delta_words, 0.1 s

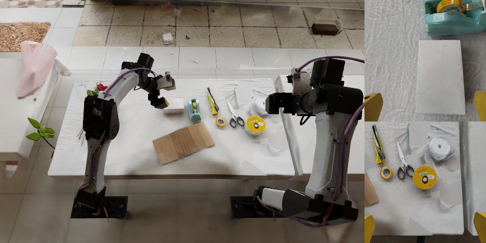R 342 596 374, -1 87 49, 100 1 0, 94. L -70 832 572, 60 80 5, 9 0 -100, 88. Camera 911, 0 88 47, 100 0 0

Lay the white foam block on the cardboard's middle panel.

L right 7 up 2 near 9 tipnear 1 cw 4 tipright 2 close 1
